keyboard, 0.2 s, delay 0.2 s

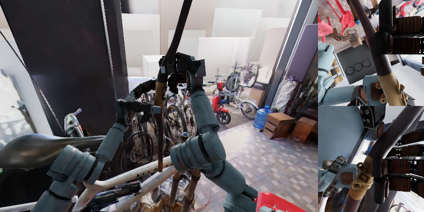R 5 78 448, -100 1 6, -6 0 -100, 22, tips -68 -80 100, -75 -114 113, -52 -123 110, -14 -81 61, 5 -92 53. L -7 208 449, 98 11 -17, 18 -3 98, 143, tips -81 48 121, -116 207 90, -91 219 86, -12 82 60, 8 92 53. Base. Head -15 25. Camera 1697, 0 44 90, 100 1 0

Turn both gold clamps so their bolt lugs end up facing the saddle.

R> x22 L> d1 z2
